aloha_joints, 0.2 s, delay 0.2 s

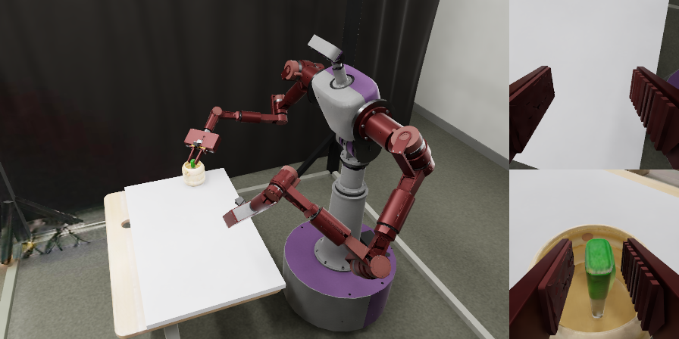R joints 125 -51 -84 -83 88 66 -60, 618 -413 111, 61 62 -49, 71 -71 0, 29. L joints 14 64 -49 -98 -74 84 22, 596 187 235, 17 -62 -77, -96 -27 1, 49. Camera 919 1185 1155, -30 -77 -56, -93 36 0
[0.239, 1.108, -0.854, -1.715, -1.296, 1.459, 0.390, 0.54, 2.190, -0.886, -1.466, -1.453, 1.530, 1.152, -1.053, 0.32]

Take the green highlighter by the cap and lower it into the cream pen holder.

[0.236, 1.109, -0.856, -1.708, -1.301, 1.460, 0.398, 0.55, 2.178, -0.848, -1.435, -1.511, 1.544, 1.180, -0.996, 0.32]
